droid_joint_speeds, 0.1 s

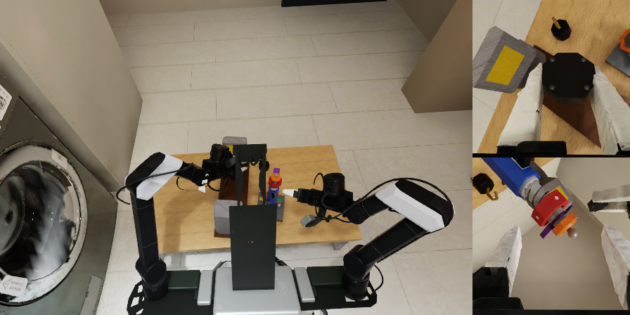R joints 38 64 -10 -42 5 -152, 241 -150 557, 50 68 -54, -24 71 67, 67. L joints -46 95 -57 -21 9 44, 376 27 551, 53 -59 -60, -84 -43 -33, 40. Camera -189 39 1439, 56 1 -83, -3 -100 -3

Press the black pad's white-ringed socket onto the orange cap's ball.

[0.00, 0.00, 0.00, 0.00, 0.00, 0.00, 0.32, -0.50, 0.28, 0.09, -0.87, -0.09, -0.65, 1.00]
